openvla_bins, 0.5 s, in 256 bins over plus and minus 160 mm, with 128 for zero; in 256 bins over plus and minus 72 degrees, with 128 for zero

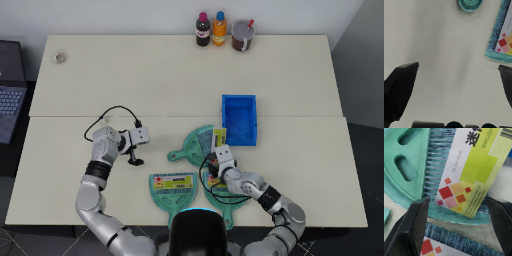R 89 118 1142, -27 -25 93, 94 -29 19, 55. L -174 75 1082, 41 28 87, 27 87 -41, 82. Camera 1117, -2 -41 -91

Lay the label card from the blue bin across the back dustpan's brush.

130 120 100 128 128 127 255 128 128 128 128 128 128 255
